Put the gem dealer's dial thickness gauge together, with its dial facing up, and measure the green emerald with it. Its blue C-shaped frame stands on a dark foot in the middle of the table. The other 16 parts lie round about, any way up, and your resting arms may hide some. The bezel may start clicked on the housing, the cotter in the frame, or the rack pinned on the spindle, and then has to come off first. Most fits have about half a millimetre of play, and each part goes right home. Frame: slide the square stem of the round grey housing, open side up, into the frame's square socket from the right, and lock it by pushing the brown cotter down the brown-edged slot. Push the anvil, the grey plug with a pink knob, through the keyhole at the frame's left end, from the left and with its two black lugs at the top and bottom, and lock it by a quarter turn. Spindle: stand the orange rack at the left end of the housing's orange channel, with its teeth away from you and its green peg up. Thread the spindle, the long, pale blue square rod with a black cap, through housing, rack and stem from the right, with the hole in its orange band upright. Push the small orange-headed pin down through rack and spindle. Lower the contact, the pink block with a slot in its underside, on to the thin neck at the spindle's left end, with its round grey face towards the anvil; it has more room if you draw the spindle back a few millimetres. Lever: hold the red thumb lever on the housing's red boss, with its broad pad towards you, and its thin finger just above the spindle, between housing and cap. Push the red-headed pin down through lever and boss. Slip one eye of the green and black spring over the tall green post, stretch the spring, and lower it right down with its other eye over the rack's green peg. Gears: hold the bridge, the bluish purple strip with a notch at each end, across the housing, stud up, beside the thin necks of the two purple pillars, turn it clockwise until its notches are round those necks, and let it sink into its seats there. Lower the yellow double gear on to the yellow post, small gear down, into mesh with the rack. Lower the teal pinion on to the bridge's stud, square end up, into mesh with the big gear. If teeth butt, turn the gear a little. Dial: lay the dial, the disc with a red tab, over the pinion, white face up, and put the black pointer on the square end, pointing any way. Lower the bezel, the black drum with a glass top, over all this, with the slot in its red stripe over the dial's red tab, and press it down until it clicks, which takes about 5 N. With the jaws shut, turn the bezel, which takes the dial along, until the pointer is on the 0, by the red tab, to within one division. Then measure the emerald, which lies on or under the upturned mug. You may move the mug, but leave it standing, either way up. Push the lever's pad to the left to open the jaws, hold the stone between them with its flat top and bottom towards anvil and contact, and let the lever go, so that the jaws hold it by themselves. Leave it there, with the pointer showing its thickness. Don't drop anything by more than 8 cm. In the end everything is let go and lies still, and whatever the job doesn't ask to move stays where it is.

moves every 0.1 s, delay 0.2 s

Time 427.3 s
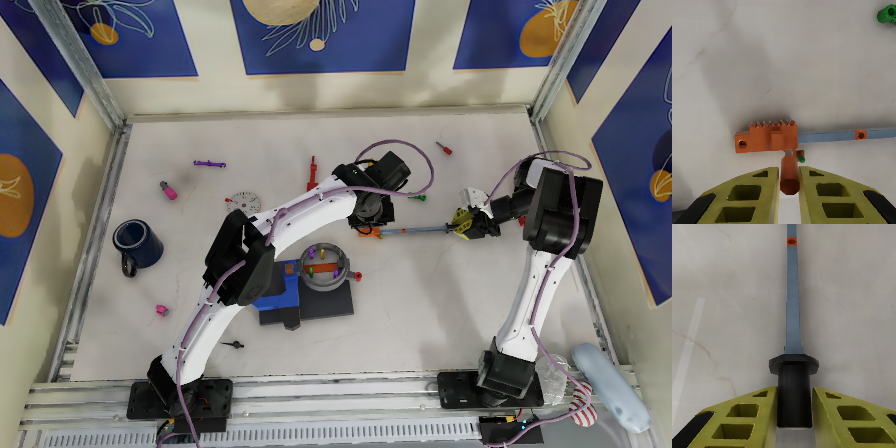C559 R564739385420560497497501600016 L517726384517593532598481501008

L505515499
R499498499 L504514499
R499498499 L503512498
R499498499 L501509498
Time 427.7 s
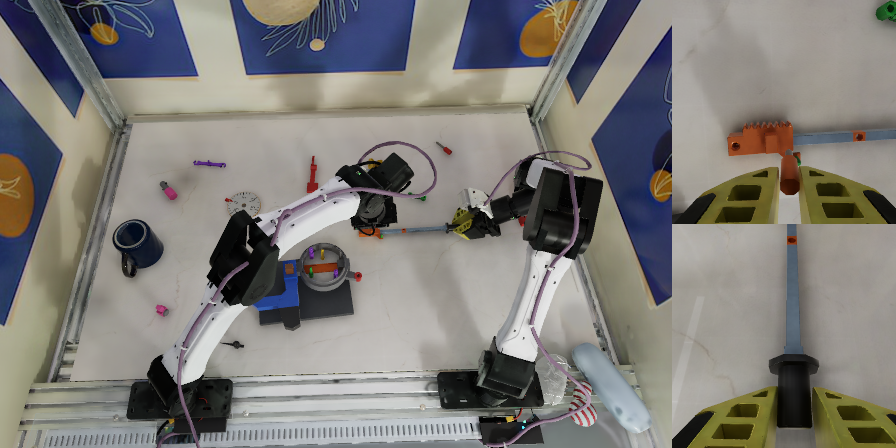C559 R564740385421561497497500600016 L518727384517593532598482501008

R499498499 L501508499
R499498499 L501508499
L500509499
L500509498
L499506498
